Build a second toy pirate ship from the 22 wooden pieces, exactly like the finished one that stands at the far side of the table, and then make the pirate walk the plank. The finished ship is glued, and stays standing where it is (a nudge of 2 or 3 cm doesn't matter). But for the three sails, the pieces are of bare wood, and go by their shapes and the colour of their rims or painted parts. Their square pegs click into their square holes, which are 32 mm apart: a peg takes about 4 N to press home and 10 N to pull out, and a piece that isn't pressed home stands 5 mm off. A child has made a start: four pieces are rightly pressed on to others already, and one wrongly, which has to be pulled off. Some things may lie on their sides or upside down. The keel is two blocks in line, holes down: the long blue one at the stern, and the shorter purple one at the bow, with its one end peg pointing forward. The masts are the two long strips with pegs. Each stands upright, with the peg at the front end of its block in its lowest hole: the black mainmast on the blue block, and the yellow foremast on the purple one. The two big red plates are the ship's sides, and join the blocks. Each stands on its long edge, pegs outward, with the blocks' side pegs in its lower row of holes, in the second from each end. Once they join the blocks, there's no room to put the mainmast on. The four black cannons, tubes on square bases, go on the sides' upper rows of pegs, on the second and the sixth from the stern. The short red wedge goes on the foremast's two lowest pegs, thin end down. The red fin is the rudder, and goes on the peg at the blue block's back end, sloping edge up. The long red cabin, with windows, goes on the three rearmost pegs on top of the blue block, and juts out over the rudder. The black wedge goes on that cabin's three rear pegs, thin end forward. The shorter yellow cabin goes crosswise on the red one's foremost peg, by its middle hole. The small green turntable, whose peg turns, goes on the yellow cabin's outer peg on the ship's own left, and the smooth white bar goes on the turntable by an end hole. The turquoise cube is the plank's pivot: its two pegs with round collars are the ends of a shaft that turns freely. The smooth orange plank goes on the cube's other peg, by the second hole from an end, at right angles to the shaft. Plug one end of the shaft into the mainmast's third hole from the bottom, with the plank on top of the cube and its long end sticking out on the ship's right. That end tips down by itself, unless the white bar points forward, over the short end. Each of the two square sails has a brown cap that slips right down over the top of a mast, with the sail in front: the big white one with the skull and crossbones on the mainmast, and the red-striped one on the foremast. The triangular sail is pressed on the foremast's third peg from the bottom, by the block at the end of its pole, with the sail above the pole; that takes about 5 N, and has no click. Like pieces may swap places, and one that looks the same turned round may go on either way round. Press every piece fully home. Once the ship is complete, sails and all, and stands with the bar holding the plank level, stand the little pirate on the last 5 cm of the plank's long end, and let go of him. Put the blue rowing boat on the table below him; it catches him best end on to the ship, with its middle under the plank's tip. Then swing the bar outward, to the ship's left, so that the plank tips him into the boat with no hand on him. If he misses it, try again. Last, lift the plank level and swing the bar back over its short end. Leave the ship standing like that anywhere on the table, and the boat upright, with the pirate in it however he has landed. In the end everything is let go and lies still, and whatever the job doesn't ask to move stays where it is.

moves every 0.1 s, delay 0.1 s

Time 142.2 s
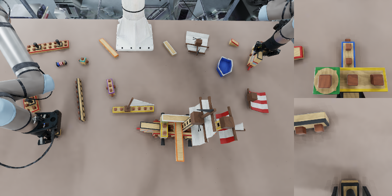C565 R396678282500600499518499402047 L688667408516596524586499448032

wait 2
R500500500500500500460 L500500500500500500514
R500500500500500500460 L500500500500500500512
R500500500500500500460 L500500500500500500512
L500500500500500500512
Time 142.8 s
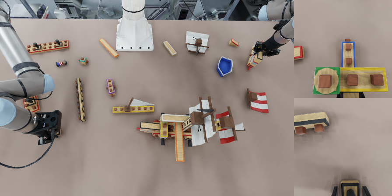C565 R396678282500600499518499402040 L688667408516596524585499448032

R500500500500500500466 L500500500500500500512
R500500500500500500469
R500500500500500500469
R500500500500500500469
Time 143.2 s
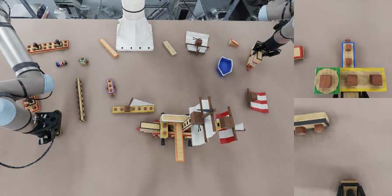C565 R396678282500600499518499402031 L688667408516596524585499448044

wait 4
R500487500 L498486496
R500475500 L495472493
R497460504500499500490 L490455491499505500500
R490449509500498500490 L485443492499510500500
R476449527500496500490 L471445508498523500500
R462451543500494500490 L459451523497535499500
